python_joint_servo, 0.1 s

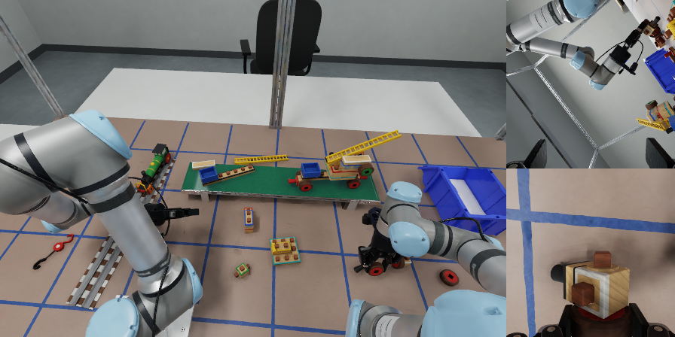R joints 75 -106 144 -114 -95 -20, 244 -326 58, -28 -3 -96, 9 -100 0, 51. L joints -45 -116 -123 -142 51 -38, 327 267 193, -6 -96 28, 59 -26 -76, 88. Camera -110 57 897, 67 3 -74, 6 -100 1
right.servo_j([1.303, -1.847, 2.515, -1.989, -1.661, -0.355])
right.gripper.move(0.051)
left.servo_j([-0.794, -2.028, -2.149, -2.482, 0.888, -0.659])
left.gripper.move(0.088)

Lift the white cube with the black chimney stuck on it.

right.servo_j([1.341, -1.842, 2.518, -2.046, -1.634, -0.367])
right.gripper.move(0.011)
left.servo_j([-0.794, -2.030, -2.148, -2.482, 0.889, -0.657])
